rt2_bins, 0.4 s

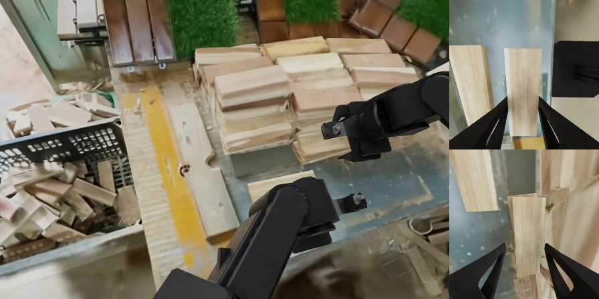R 617 -196 52, 20 15 -97, 98 -2 20, 67. L 471 -52 24, 2 -20 -98, -100 -2 -1, 47. Camera 392 173 583, 41 -21 -89, -23 -97 12

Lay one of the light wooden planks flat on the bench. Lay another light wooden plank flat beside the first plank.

0 129 127 122 128 128 127 79 129 128 128 128 128 128 167
